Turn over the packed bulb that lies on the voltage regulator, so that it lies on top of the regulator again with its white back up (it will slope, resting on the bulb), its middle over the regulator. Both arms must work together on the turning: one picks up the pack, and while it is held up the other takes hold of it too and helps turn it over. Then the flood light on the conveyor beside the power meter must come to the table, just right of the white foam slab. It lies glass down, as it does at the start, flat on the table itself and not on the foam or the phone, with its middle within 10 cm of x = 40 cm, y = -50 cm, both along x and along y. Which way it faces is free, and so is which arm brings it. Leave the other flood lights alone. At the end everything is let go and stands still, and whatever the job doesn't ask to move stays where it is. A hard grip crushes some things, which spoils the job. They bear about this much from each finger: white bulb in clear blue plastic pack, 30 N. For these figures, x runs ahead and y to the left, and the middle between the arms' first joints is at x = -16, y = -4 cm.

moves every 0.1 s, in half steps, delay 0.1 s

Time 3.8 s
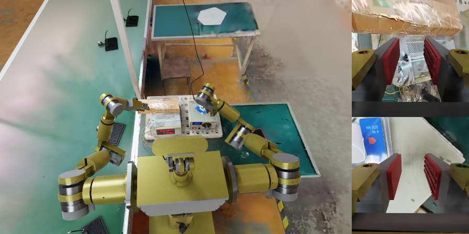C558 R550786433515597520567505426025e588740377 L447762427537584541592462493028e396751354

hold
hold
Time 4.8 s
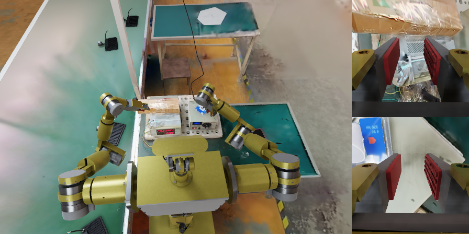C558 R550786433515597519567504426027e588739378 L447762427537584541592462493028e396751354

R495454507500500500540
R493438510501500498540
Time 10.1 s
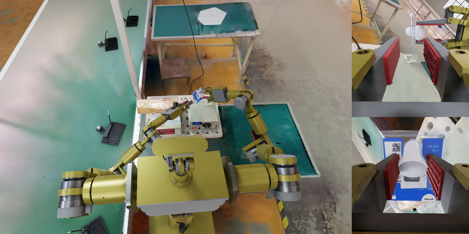C558 R536767458440562551531576443030e617758361 L517764443568524569566440455028e410772328

L503500502
hold
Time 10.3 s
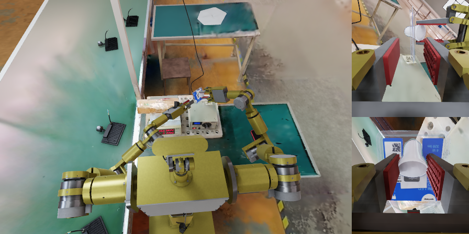C558 R536767458440562551531576444030e617758361 L518764443568524569566440455028e411772329

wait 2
L505500506
L511504512501500498500
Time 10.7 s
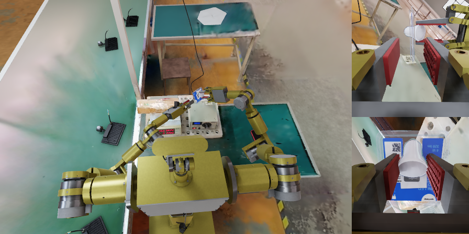C558 R536767458440562551531576444030e617758361 L518764443568524569566440455028e411772329

L521506522500498497500
L530510531e512480528
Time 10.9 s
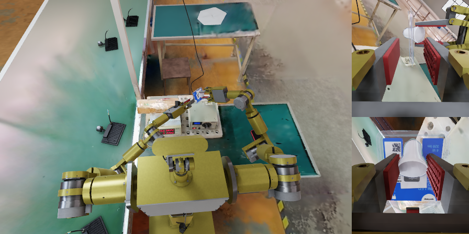C558 R536767458440562551531576444030e617758361 L520765446568523570566440455028e413771330

L531506532e504478537
L528506530501500498500
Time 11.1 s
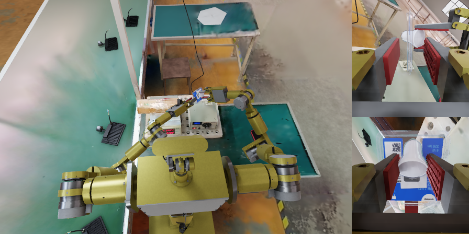C558 R536767458440562551531576444030e617758361 L523765449568523570566438456028e414769332

L519510521
L514504512e498486520
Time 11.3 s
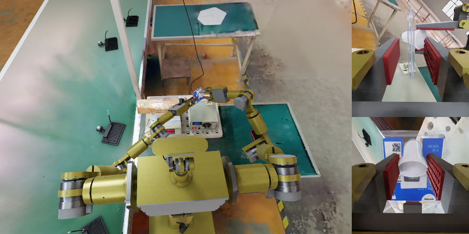C558 R536767458440562551531576444030e617758361 L526766451568522570565439456028e416767335

L505502506e488492516
hold
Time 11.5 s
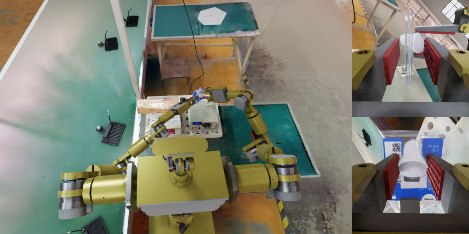C558 R536767458440562551531576444030e617758361 L527765453568522570565437456028e416766336

L500500500500500500478
L500500500500500500478
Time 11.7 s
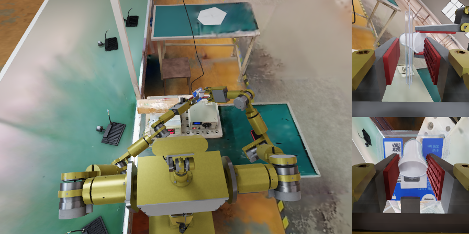C558 R536767458440562551531576444030e617758361 L527766453568522570565438456024e416766337

L500500500500500500486
hold
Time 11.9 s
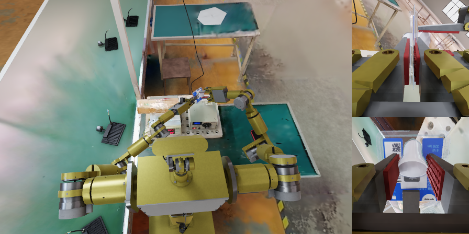C558 R536767458440562551531577444030e617758361 L526766453568522570565438456004e415766337

hold
hold
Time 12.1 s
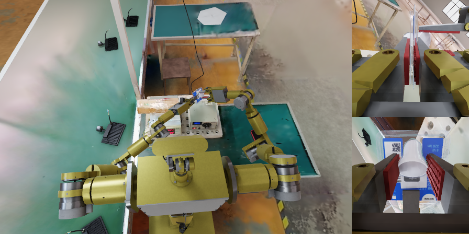C558 R536767458440562551531577444030e617758360 L526766453568522570565438457004e415766337

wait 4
R500500500504502505500 L500500500504502505500
R500500500507502507500 L500500500509504509500
R500504497514504515500 L500500500516506516500
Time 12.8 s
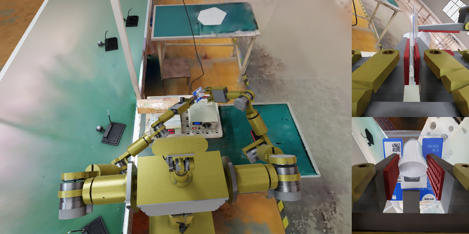C558 R535766459438559553529579446030e617761357 L526766453568522570567442454004e414765338

R501506496521508522500 L500500500521506522500
R503514492522508525500 L500500500526508526500
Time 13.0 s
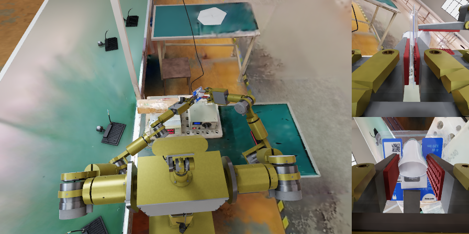C558 R535766459436548560521586453030e617766349 L526765454568522570570452447004e412765340

R502516494522508528500 L500502500526508528500e473486525
R502514494522508528500 L500500500525508527500
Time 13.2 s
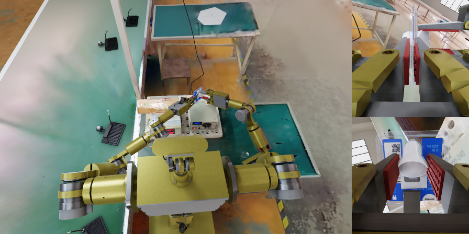C558 R535767459433538564513590459030e616771341 L526766453568522570572462442004e410764341

R500514493520508524500 L500500500524508524500
R502514494513506516500 L500500500517506517500
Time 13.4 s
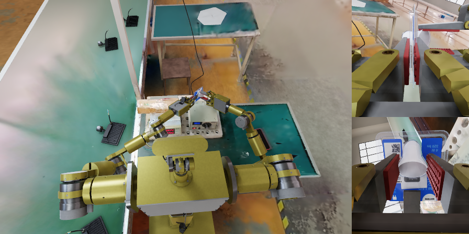C558 R535767459432525569502595468030e615775332 L526765454568522570574475437004e408762344

R501514496508504510500 L500500500510504510500
R498506499504502505528 L500502500504502505500e503504495
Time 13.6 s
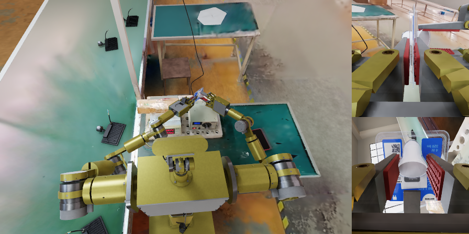C558 R536768458432518572497596473030e615777326 L526766453568522570573483434004e407761345

R500504497499500502528 Le507506493
R500500500500500500521
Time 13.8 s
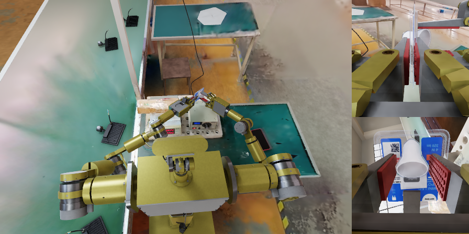C558 R535768458433516572495596474045e615778325 L527766453568522570573486433004e407761345

hold
hold
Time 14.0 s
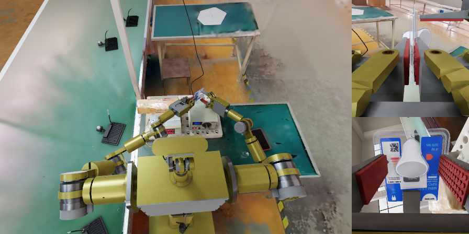C558 R535768458433516572494596474058e615778325 L527766453568522570573485433004e407761345

hold
hold
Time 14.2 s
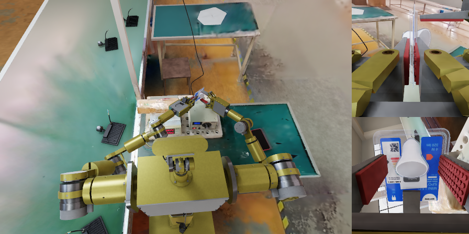C558 R535768458433516572494596474058e615778325 L527766453568522570573485433004e407761345

R510498490
R519496479
R539490469499500502500 L501500496508502506500
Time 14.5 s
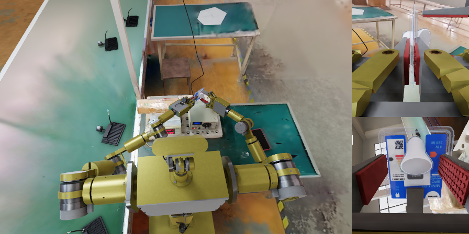C558 R536767457432515572494597475058e616778324 L527766453568522570573485433004e407762345

R556488461496500502500 L501500491515504513500
R564484486473504510500 L502504477535510537500
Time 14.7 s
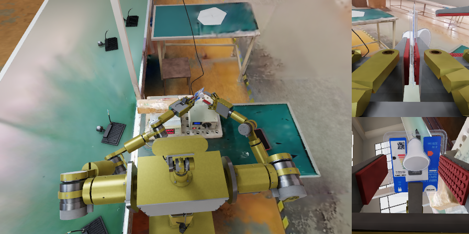C558 R541765453432515572493596474058e620777321 L527765453568521570573490432004e407762345

R568478511451508522500 L504504463556518559500
R557472520432516530500 L503512458567522572500
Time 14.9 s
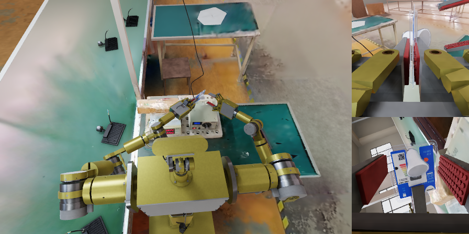C558 R548765452432522570487590459058e623776323 L528766449568522570569514429004e404761346

R548474519415522538500e471470607 L502516455574524576500e483508493
R543464506413530537500e463462611 L504522456574524576500e503532465
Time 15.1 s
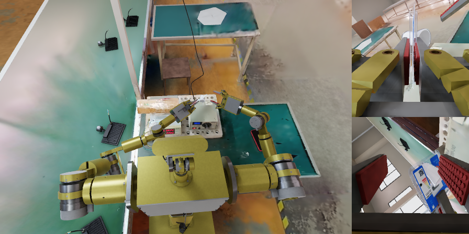C558 R554763453434535566472570435058e622773332 L528767444568522570552553433004e401760347

R538464488413536534500 L503530461572524575500
R533468481415544531500 L504536463564522569500
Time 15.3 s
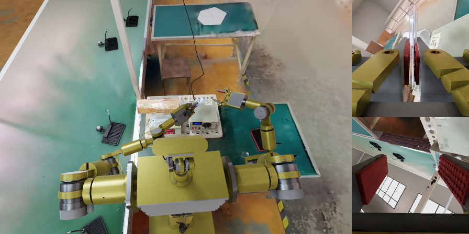C558 R558761452436548560454538420058e619769344 L528769440568522570525582449004e400763344

R533466481417548527500 L503540465558518560500e508532457
R534470480418554523500 L502536472537512538500e510530458
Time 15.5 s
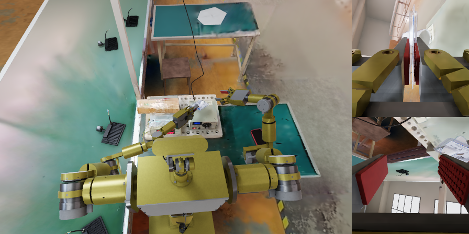C558 R563758449441563550433496426058e616760357 L528774435568522570492597477004e401766340

R534470487421558518500e444418593 L500536483515504518500
R533470484424564515500e436412584 L500530493505502506500
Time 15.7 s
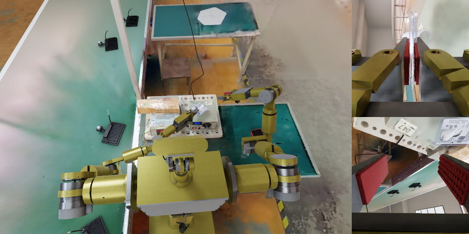C558 R566756447445572543423476442058e613754364 L528777433568523570486597482004e401768337

R527470482424568510500 L501526498
R527474480431572505500 L500518500e522520462
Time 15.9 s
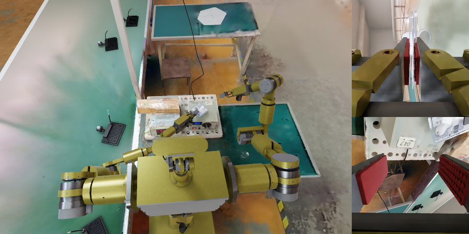C558 R570754444451581533413458474058e606745373 L529780433568522570484597484004e402770334

R528474478432576499500 L498512499e525522461
R529474479437578495500 L498506499
